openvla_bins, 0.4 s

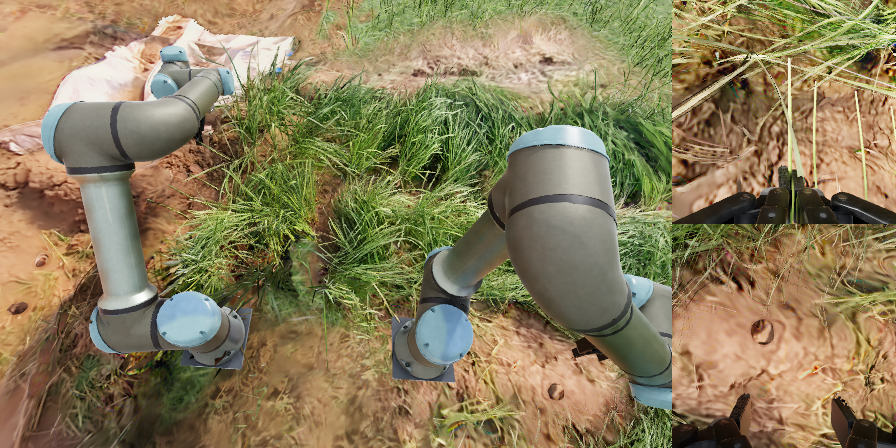R 634 328 842, -17 58 80, -98 -13 -12, 64. L -506 -303 1236, -5 68 74, -18 72 -67, 4. Camera 1142, 1 -48 -88

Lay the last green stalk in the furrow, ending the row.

134 191 172 130 139 122 186 128 129 129 127 128 128 0
